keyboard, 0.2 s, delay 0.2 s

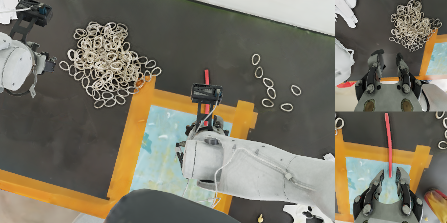R 95 1247 199, 5 89 46, 99 0 -10, 32. L -280 1121 327, 10 95 31, 95 0 -32, 30. Camera 1282, 0 98 18, 100 0 0

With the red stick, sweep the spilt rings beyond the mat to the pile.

R> d1 x1 L> a5 r1 w1 x1
